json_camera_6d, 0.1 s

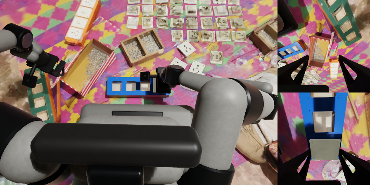R 106 -38 976, -10 29 95, 3 -96 30, 75. L -350 -92 820, 3 30 95, -93 -35 14, 89. Camera 986, -3 -30 -95
{"right": {"position": [0.106, -0.038, 0.976], "rotation": [-0.995, -0.057, -0.087, 0.029, -0.955, 0.295], "gripper": 0.075}, "left": {"position": [-0.350, -0.092, 0.820], "rotation": [-0.371, 0.889, -0.266, -0.928, -0.347, 0.135], "gripper": 0.089}}

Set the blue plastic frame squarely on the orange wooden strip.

{"right": {"position": [0.106, -0.037, 0.977], "rotation": [-0.994, -0.057, -0.088, 0.028, -0.955, 0.295], "gripper": 0.090}, "left": {"position": [-0.350, -0.092, 0.820], "rotation": [-0.372, 0.889, -0.266, -0.928, -0.347, 0.135], "gripper": 0.090}}
